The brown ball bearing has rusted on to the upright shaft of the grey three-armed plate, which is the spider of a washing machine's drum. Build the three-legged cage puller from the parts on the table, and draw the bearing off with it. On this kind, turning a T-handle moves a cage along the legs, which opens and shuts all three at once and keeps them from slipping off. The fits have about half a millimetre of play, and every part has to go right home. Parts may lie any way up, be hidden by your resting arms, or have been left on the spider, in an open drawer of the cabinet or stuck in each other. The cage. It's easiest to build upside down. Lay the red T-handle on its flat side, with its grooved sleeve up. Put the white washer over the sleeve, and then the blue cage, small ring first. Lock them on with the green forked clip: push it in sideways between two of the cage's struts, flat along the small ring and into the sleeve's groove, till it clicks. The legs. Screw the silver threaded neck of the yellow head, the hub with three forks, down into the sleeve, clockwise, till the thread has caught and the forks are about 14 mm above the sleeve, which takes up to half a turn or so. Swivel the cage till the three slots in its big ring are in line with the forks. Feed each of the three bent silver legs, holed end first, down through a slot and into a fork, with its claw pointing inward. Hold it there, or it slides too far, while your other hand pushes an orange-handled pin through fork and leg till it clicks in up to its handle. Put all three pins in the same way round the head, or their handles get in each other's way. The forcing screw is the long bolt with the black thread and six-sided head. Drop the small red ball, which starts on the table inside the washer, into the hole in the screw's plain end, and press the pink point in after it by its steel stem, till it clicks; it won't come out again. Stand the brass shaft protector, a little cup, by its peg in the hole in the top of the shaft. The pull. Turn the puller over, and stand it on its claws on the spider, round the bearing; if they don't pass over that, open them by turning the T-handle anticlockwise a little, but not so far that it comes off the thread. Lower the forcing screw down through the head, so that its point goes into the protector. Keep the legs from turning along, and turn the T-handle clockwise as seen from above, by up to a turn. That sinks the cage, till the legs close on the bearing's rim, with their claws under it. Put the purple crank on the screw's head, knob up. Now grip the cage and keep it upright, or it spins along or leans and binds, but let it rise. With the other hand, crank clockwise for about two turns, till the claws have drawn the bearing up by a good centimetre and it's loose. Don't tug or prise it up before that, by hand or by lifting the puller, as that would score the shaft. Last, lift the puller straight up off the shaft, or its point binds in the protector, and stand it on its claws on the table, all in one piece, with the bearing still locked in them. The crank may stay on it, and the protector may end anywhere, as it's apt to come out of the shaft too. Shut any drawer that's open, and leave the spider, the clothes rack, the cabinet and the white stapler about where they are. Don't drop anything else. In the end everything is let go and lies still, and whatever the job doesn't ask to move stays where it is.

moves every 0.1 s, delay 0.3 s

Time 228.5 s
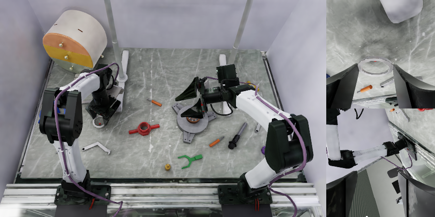C559 R522686364406535503531587462069 L444732372501600499587499450059

L544469493505496496490
L538470495505497496490
L539472495506497495490
L538475495506496495490
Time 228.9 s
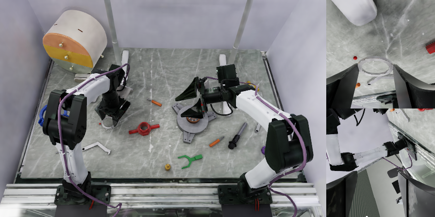C559 R522686364406535503531587462069 L456728369501600501586500450059

L545477494506496495490
L539477497506497495490
L541480499507497495490
L538485500507496495490
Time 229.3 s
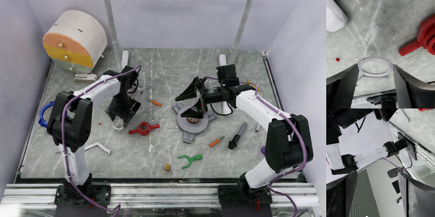C559 R522686364406535503531587462069 L466727367502600503587499450059

L538488501507496495490
L537489501506498495490
L532490503505498496490
L526492505505497496490
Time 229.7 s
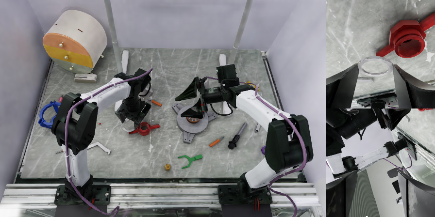C559 R522686364406535503531587462069 L477726365504600506587499451059

L522493504504497497490
L519492504504498497490
L517492504503499497490
L516492504504499498490
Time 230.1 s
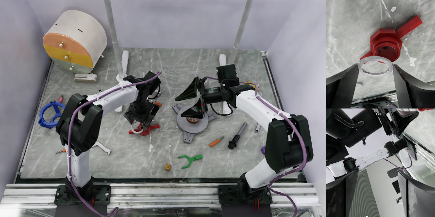C559 R522686364406535503531587462069 L485726364507599509588498452059

L516491505504499498490
L517491504504499498490
L514490505504500498490
L510490506503499498490
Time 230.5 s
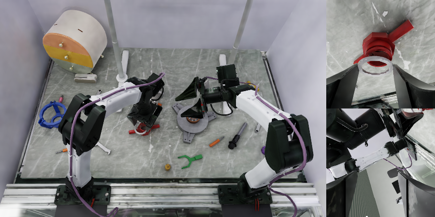C559 R522686364406535503531587462069 L488727363508599509588497453059

L507489506503500498490
L507489506503500498490
L506489506503500499490
L506489506503500499490
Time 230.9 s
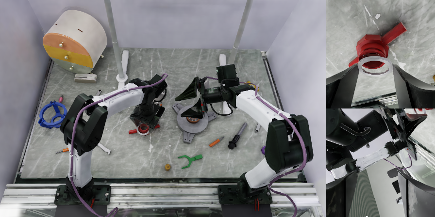C559 R522686364406535503531587462069 L490728363508599510588497453059

L505490505
L502494500
L499498497
L498499497
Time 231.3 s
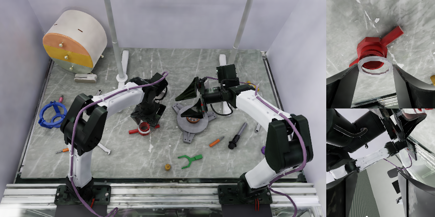C559 R522686364406535503531587462069 L492726364510599512588497453059

L497499498
L498499498
hold
hold
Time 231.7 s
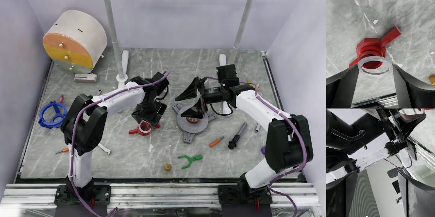C559 R522686364406535503531587462069 L492725364510599513588497453059

hold
hold
L498499502
L495499504
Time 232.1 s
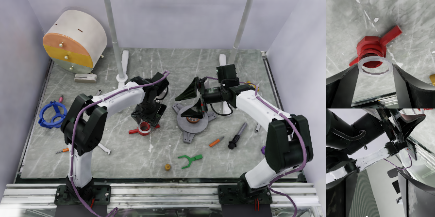C559 R522686364406535503531587462069 L492725364509599512588498453059

L493499505
L493499505
L495499503
L495499503
L495499503
L495499503
L495499503
L496499502
L498499501
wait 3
L500503499501499499490
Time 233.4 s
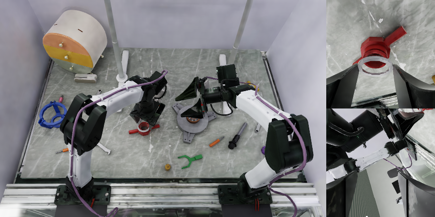C559 R522686364406535503531587462069 L491725365509599512588498453059

L499506499
L499508500
L501508503
L504505507502499498490
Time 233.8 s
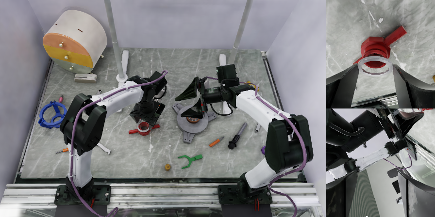C559 R522686364406535503531587462069 L490726365509599512588498452059

L505504509502499498490
L504505507495499502490
L503506505489499505490
L503508504485499508490
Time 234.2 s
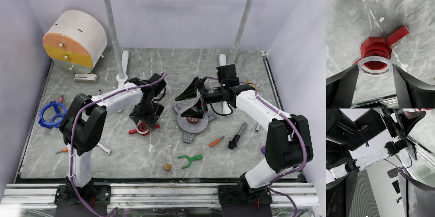C559 R522686364406535503531587462069 L490727364509599512588498453059

L499513496482500509490
L495513489486500507490
L495510488491500504490
L496510489494500502490
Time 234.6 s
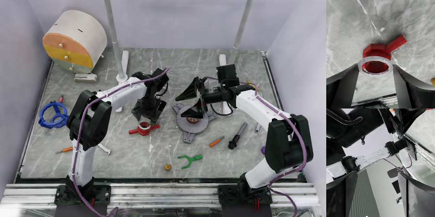C559 R522686364406535503531587462069 L492727369506599508589498454059

L497512491496500502490
L497515493496500502490
L497516494496500502490
L498519494496500502490
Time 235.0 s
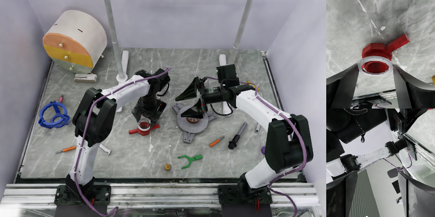C559 R522686364406535503531587462069 L491728367503600502589498453059

L498521494496500502490
L498521494496500502490
L498521494496500502490
L498521494496500502490
L498521494496500502490
L498521494496500502490
L498521494496500502490
L498521494496500502490
L498521494496500502490
L498512493501501499490
L498503492506502496490
L498495492510503494490
L500487494513503493490
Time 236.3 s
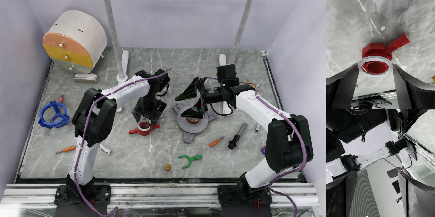C559 R522686364406535503531587462069 L491728367503600502588498453059

L505486502512502494490
L508489507510501495490
L509496507506501497490
L507503504503501499490
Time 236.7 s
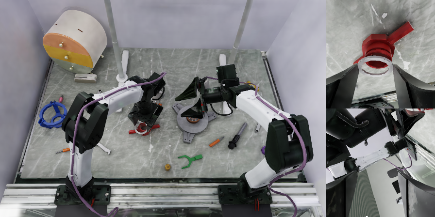C559 R522686364406535503531587462069 L488727363508599508588497452059

L505504502
L505504501
L504504500
L502503500
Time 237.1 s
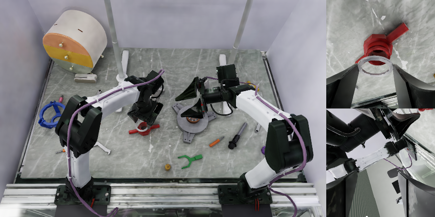C559 R522686364406535503531587462069 L489724365511598514588497452059

L500503500
L499502500
L499502500
hold
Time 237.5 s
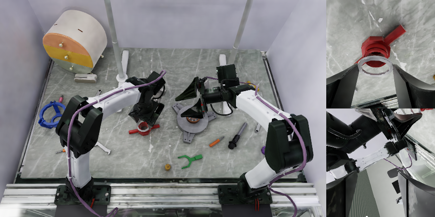C559 R522686364406535503531587462069 L490724365512598515587497451059

hold
L500505499
L500510499
L500512499
L500512499
L502509503
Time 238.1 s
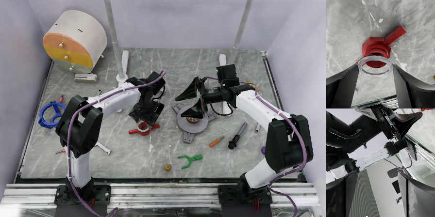C559 R522686364406535503531587462069 L490725365512598516587497451059

L504507505
L503507504494499504490
L503507503488499507490
L502504503485499509490
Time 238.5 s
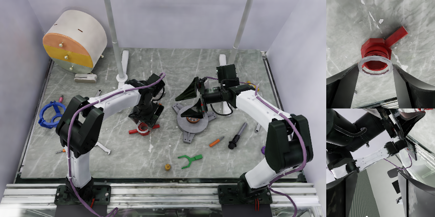C559 R522686364406535503531587462069 L490727365512598515587497451059

L498503497483500509490
L494501491487499506490
L493500490493499503490
L494500490496500501490
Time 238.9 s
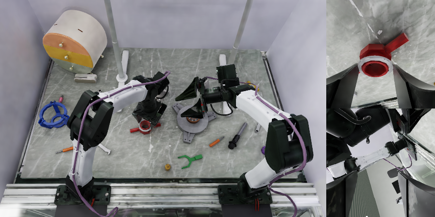C559 R522686364406535503531587462069 L492730368506599509587499451059

L495502491496500500490
L495503493497499500490
L497502497
L499502499
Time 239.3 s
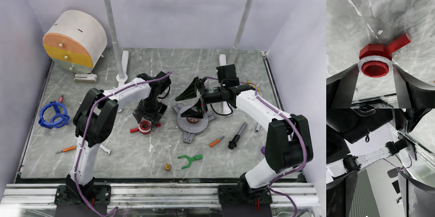C559 R522686364406535503531587462069 L491731366502600503587500451059

L501502500
L501504499
L500505498
L499505497
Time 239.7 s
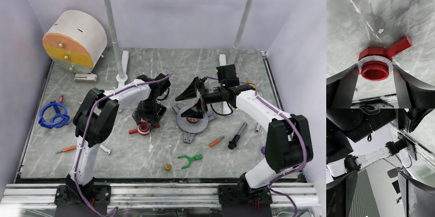C559 R522686364406535503531587462069 L491732366502600502587500451059

L499504497
L499502498
L499501498
L499501498
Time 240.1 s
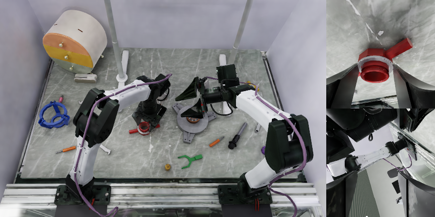C559 R522686364406535503531587462069 L491733366502600503587500451059

L499501498
L500501497
L500501498
L499501498
L499501498
L499501498
L499501498
L499501498
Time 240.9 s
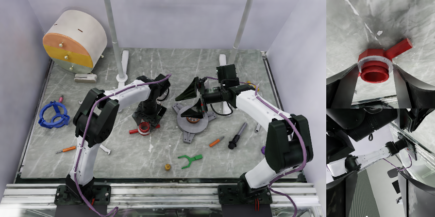C559 R522686364406535503531587462069 L491733366503600502587499451059

L499501499499500501527
L499501499499500501527
L499501498499500501526
L498501499
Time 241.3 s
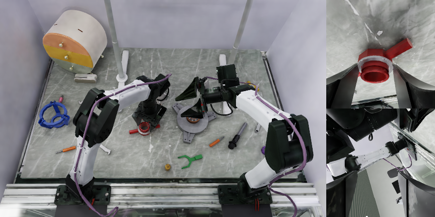C559 R522686364406535503531587462069 L491733366503600502587498451059

L498501499
hold
hold
L499493500
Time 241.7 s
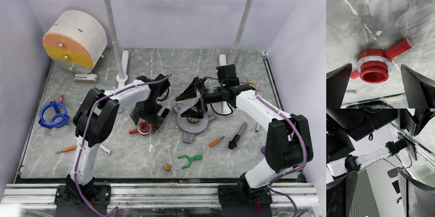C559 R522686364406535503531587462069 L491734365503600501587498451085

L499486500
L500475501
L502464504
L504467507503500498500
L503475505503500498500
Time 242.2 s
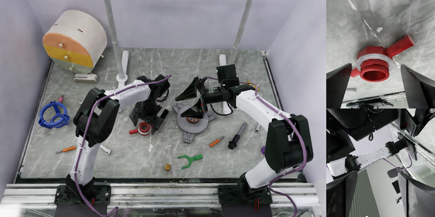C559 R522686364406535503531587462069 L490733364501600499587498451085

L486480502503503498460
L472479502505505497460
L463477503506507496462
L459474505508509494488
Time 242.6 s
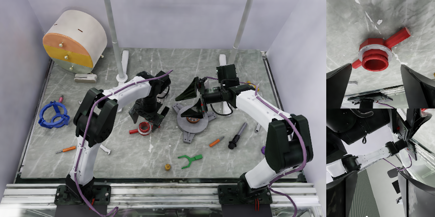C559 R522686364406535503531587462069 L490729364501600498587498451079

L462474509510511493493
L462478508510512494500
L462480507510513494500
L462481507510513493500
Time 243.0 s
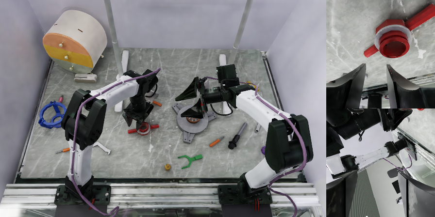C559 R522686364406535503531587462069 L478726363501600496586497449036

L462480507510514493500
L462480508510514493500
L462480509510515494500
L462482507510515494500
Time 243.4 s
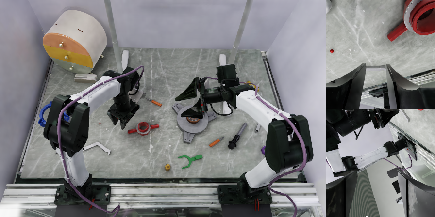C559 R522686364406535503531587462069 L463722362504600499582496443036

L461482506509515494500
L461482504509515495500
L461482504509515495500
L461483501508515495500
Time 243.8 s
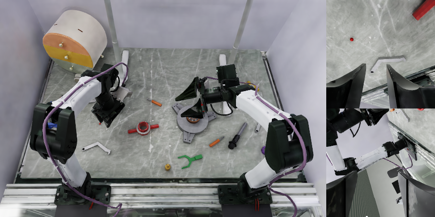C559 R522686364406535503531587462069 L449719362508600503577495437036

L460483500507516495500
L461483499507516496500
L461482499507516496500
L462480501508516496500
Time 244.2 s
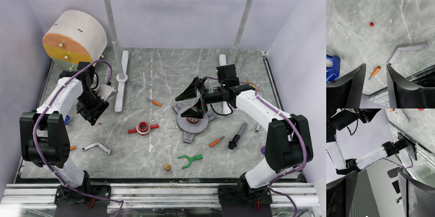C559 R522686364406535503531587462069 L435716363512599507572496431036

L462478504509516496500
L463476506510516496500
L467478507509515496500
L473482506508514497500
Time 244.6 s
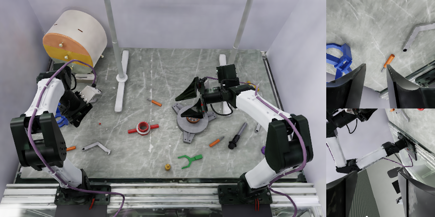C559 R522686364406535503531587462069 L420714361516598506566494425036

L480487505506513497500
L485490505505512497500
L493491506504509497500
L495495507504507498500
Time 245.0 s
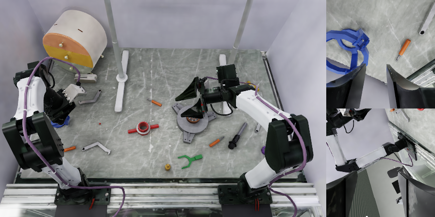C559 R522686364406535503531587462069 L408710361519598511559497419036

L498499506504506498500
L498501506504505498500
L496503506504504498500
L497505506504503498500
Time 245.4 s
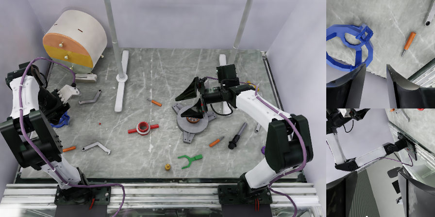C559 R522686364406535503531587462069 L405709361521597510554497416036

L497506506504503498500
L498506507504503498500
L499503508504503499500
L500501508504502499500
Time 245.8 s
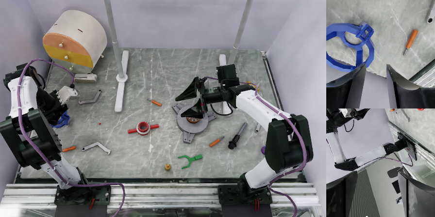C559 R522686364406535503531587462069 L403710361522597510552497415036

L501500507504502499500
L501499507504502499500
L501499507504502499500
L501499506504501499500
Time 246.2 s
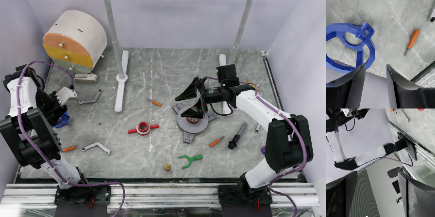C559 R522686364406535503531587462069 L402712361523597510551497414036

L501499504
L501499502
hold
hold
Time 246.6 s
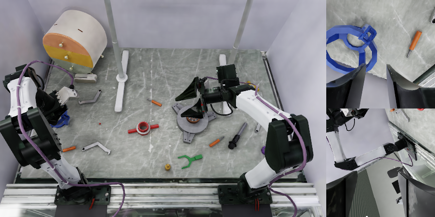C559 R522686364406535503531587462069 L402712362524596512550498413036

hold
hold
hold
hold
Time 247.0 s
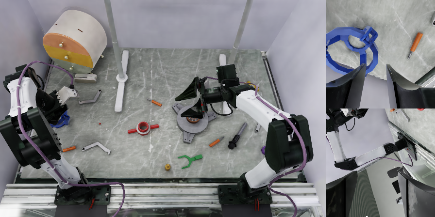C559 R522686364406535503531587462069 L403712363524596513550499413036

hold
hold
hold
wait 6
L499509500498500500500
